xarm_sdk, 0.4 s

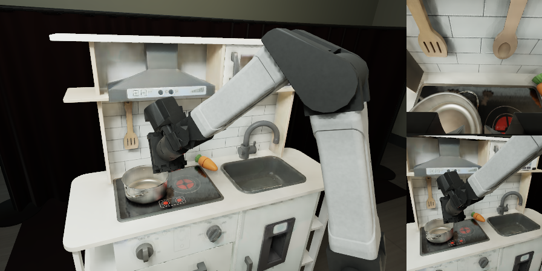R 441 203 64, 82 3 -58, 4 -100 0, 28. Camera -146 322 424, 86 -34 -39, -35 -94 4
arm.set_servo_cartesian([440.8, 203.5, 64.2, -179.8, -54.9, 1.8])
arm.set_gripper_position(317)

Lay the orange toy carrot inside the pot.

arm.set_servo_cartesian([421.0, 172.4, 105.7, -181.0, -61.1, 4.6])
arm.set_gripper_position(310)
